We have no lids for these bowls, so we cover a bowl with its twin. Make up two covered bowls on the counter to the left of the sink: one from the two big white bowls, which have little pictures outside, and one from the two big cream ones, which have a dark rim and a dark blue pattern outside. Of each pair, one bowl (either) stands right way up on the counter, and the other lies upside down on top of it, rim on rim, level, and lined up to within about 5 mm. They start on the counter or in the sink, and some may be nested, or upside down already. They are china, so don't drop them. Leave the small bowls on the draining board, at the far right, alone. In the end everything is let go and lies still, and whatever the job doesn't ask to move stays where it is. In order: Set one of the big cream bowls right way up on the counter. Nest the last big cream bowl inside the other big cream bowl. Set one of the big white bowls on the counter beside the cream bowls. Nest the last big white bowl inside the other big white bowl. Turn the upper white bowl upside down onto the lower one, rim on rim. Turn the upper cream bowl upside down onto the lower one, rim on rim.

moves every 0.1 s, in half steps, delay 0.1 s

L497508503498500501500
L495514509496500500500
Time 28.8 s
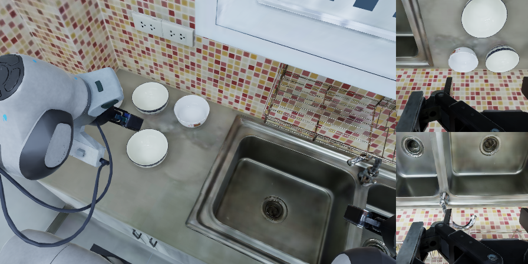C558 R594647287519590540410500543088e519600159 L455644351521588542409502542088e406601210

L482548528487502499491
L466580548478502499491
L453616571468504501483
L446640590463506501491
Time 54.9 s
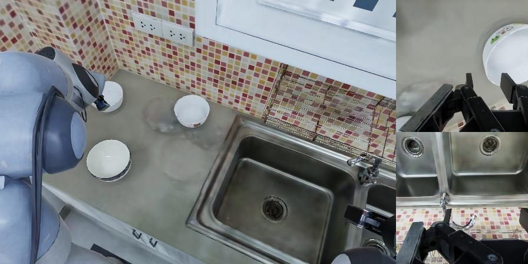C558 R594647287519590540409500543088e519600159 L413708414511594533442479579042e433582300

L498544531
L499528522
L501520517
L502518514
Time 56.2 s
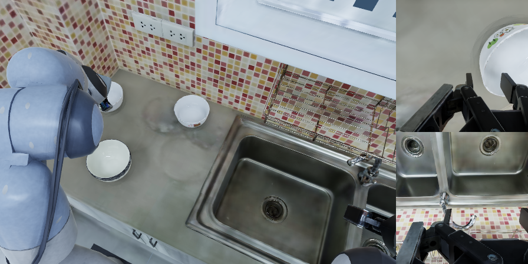C558 R594647287519590540409500543088e519600159 L413715419509594532444478580042e436587309

L503494497
L503494497
L502494495
L502494495
L502494495
L502494495
L502494495
L502496495
L504496494
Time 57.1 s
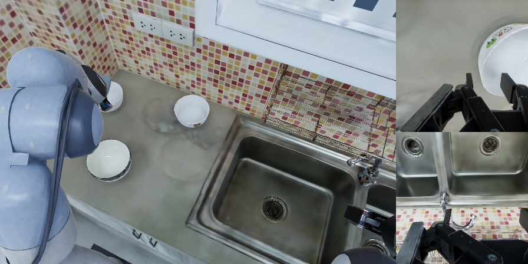C558 R594647287519590540409500543088e519600159 L412715419509594532443478579042e436587309

L503498492
L503500492
L501502493
L501502493
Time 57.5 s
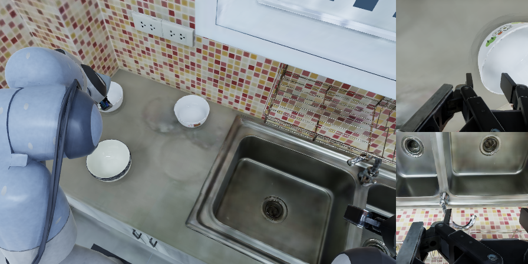C558 R594647287519590540409500543088e519600159 L413714419509594532443478580042e436587309

L500502496
L500508500
L500512504
L500532515
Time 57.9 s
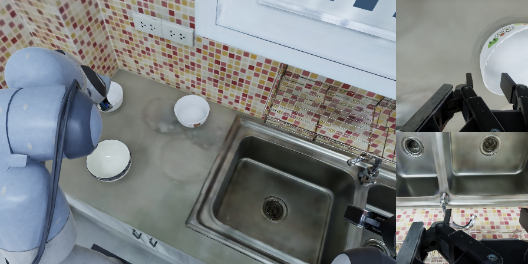C558 R594647287519590540409500543088e519600159 L413715418509594532443479580042e435587309

L500554524
L498572531
L494586542
L491580548
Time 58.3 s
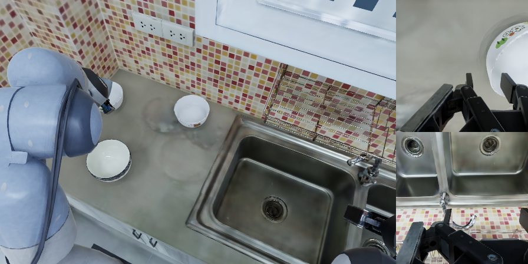C558 R594647287519590540409500543088e519600159 L415719417512594531444481580042e435588311

L490572551501498506500
L490554546502498505500
L489538540502498505500
L489524533502498505500
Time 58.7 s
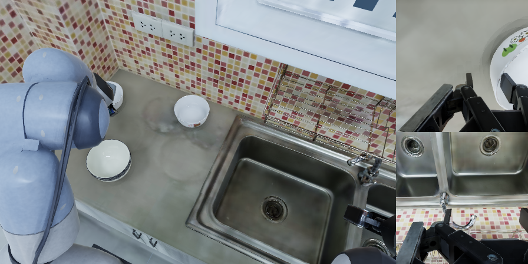C558 R594647287519590540409500543088e519600159 L415727420511595530444481581042e436593316

L487516530
L488514527504498505460
L488514527504498505460
L490516522502498504460
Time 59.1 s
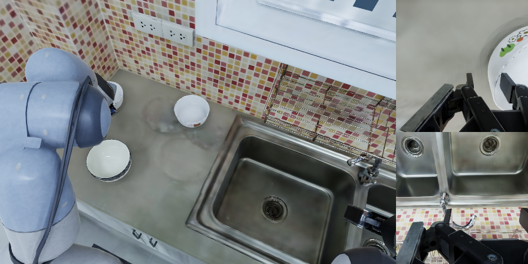C558 R594647287519590540409500543088e519600159 L415727421511595531444480580033e436594318

L494516516501498502476
L498512510501500502491
L498510501498500501494
L498510496498500501494
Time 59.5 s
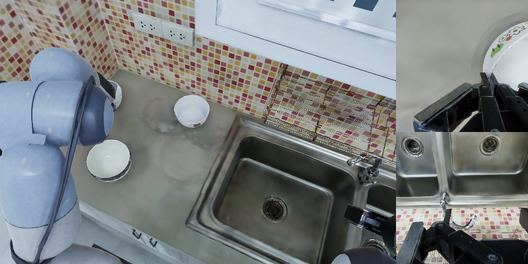C558 R594647287519590540409500543088e519600159 L414728424509594532444478580006e436595320

L499510494498500501494
L499510492
L499510492
L500510491
L500510491
L500510491
L500510491
L500510491
L500510491
L500510491
L500510491
L500510491
L500510491
L500504491
L500498491
L506480484
L513460479
L539446454
L564432428497498499494
L601430388
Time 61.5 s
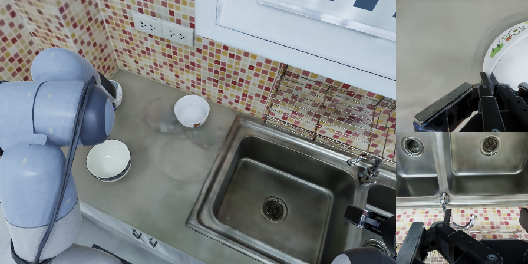C558 R594647287519590540409500543088e519600159 L415727425509594532444478580006e437595318

L626434355497496499494
L640440331497496499494
L644448321499494498494
L635458325
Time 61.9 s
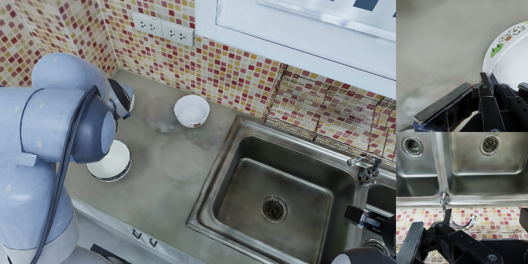C558 R594647287519590540409500543088e519600159 L432722412507595532442478579006e441587308

L625468331
L585500371
L547528409
L517536444
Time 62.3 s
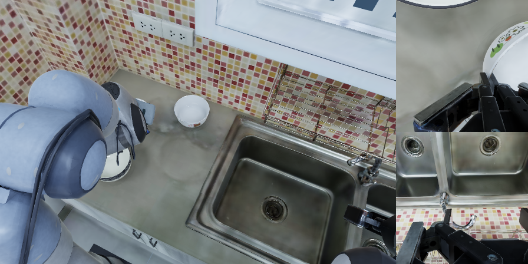C558 R594647287519590540409500543088e519600159 L450721393507594532441478577006e442581296

L503536468
L495528485
L494518496
L497506503
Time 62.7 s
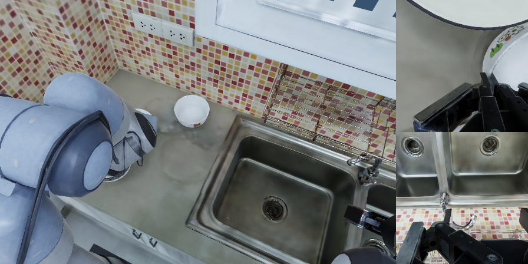C558 R594647287519590540409500543088e519600159 L451728387508594532440479577006e444583298

L497504499
L498504495
L499504492
L499504492
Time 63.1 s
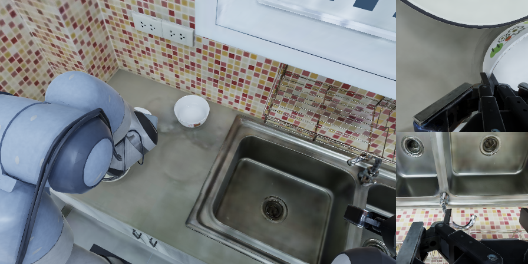C558 R594647287519590540409500543088e519600159 L451728389508594533440478577006e444583299

L499504492
L499504492
L499504492
L499504492
L499504492
L499504492498500501536
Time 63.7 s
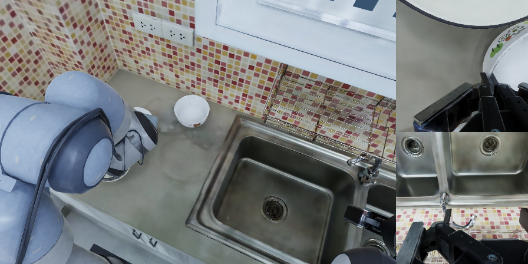C558 R594647287519590540409500543088e519600159 L451728389508594533441478577006e444583300

L499504492498500501536
L499504492498500501536
L499500494498500501523
L502494499500500500511
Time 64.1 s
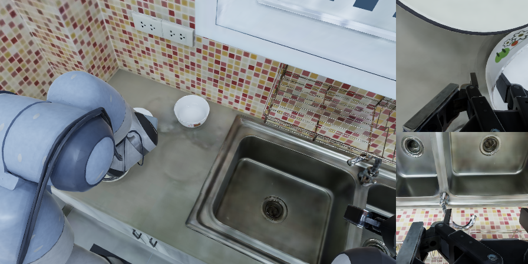C558 R594647287519590540409500543088e519600159 L451730387508595531441479578042e444584300

L503488501
L504488500
L506488499
L506490499
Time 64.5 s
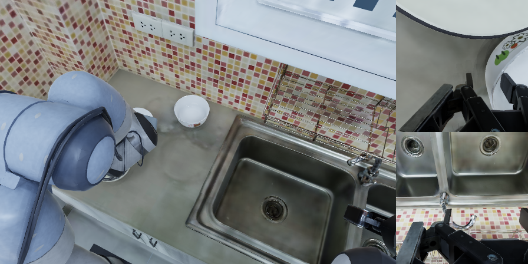C558 R594647287519590540409500543088e519600159 L450730388507595531441479578042e444584300

L505490498
L503490497
L500492496
L499490492
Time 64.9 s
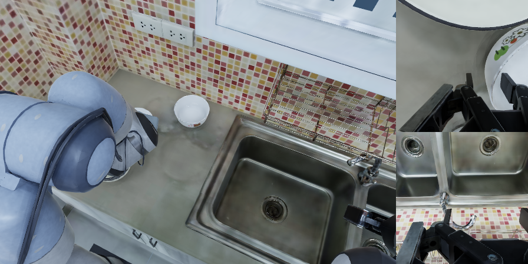C558 R594647287519590540409500543088e519600159 L451729388507594532441478578042e444583300

L499488487
L500464485497498499500
L503442483497496497500
L519424503488488492500
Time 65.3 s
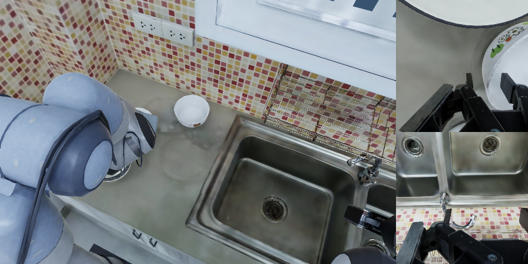C558 R594647287519590540409500543088e519600159 L451726389506595532441478577042e443582297

L531414521482480488500
L552418564469470485500
L566424611464462483500
L580434651459458485500
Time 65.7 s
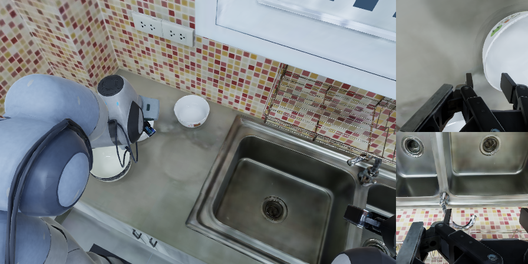C558 R594647287519590540409500543088e519600159 L457712391511597519429494570042e440579291

L585448677456456489500
L586482681457458491500
L585512677458460490500
L578554647466470493500
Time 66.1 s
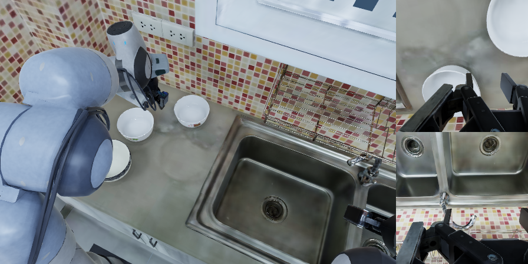C558 R594647287519590540409500543088e519600159 L466700407515599503417511554042e445583298

L572580619474478492500
L559590583483488492500
L548586555490494491500
L536564537494496492500
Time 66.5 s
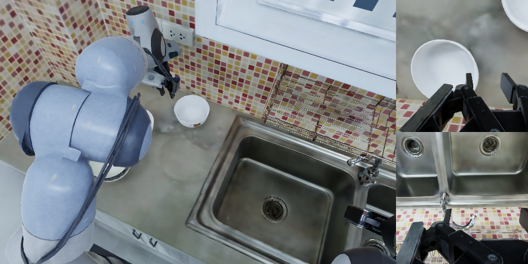C558 R594647287519590540409500543088e519600159 L474709421515599492411517542042e455596315

L529542526496498491500
L526524524498498490500
L524518524499500487500
L523518523499500487500
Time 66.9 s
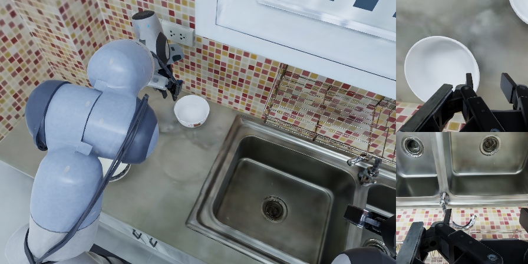C558 R594647287519590540409500543088e519600159 L475712422515599491410517541042e457599318

L524520520499500487500
L523520518498500490500
L519520518499502492500
L512516517500504496500
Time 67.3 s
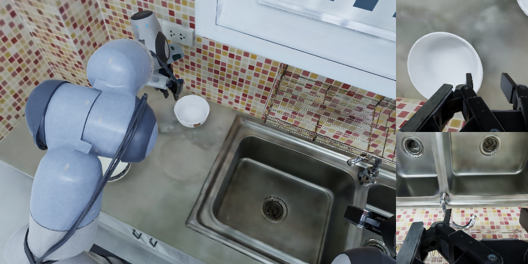C558 R594647287519590540409500543088e519600159 L477712423518598491410520539042e456600319

L506510513
L503504507
hold
L501494497
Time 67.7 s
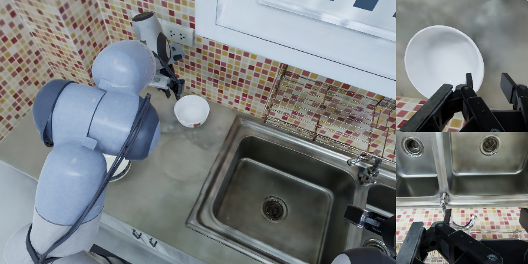C558 R594647287519590540409500543088e519600159 L478715425519598491411521541042e457603321

L498492496
L498494495
L498496495
L497496493
L497496493
L497496493
L497496493
L497496493
L497498493
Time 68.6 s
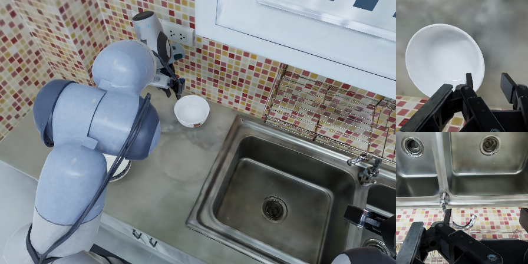C558 R594647287519590540409500543088e519600159 L478714425520598491411521541042e457603321

L497500493
L498500495
L498500496
hold
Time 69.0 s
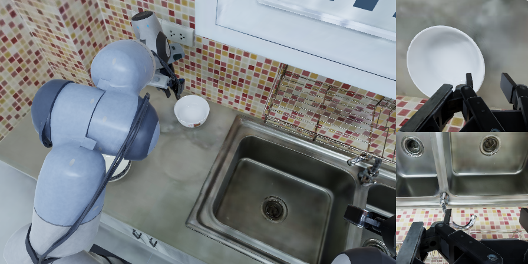C558 R594647287519590540409500543088e519600159 L478714425520598491411522541042e457602321

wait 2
L501512502
L503522503
L509552505
L517578508
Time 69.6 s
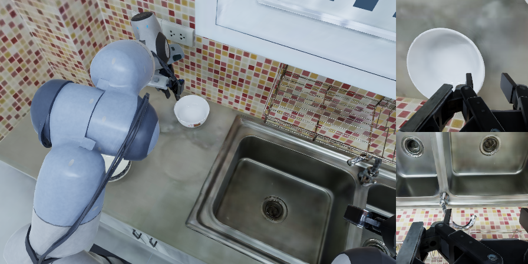C558 R594647287519590540409500543088e519600159 L477714424520598490411522541042e457602321

L520590511
L521594513
L516574517
L512552517
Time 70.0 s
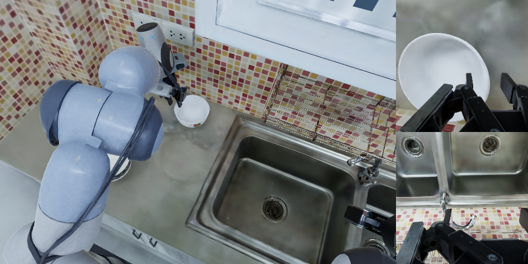C558 R594647287519590540409500543088e519600159 L479724422519598490411521541042e458605323

L509528520
L507512521
L507508521503498497460
L507508521503498497460
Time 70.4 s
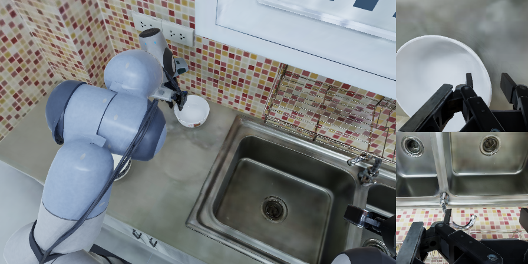C558 R594647287519590540409500543088e519600159 L480728422518598489411521541042e459607324

L507508521503498497460
L507508521503498497476
L509508520503498497491
L508508518
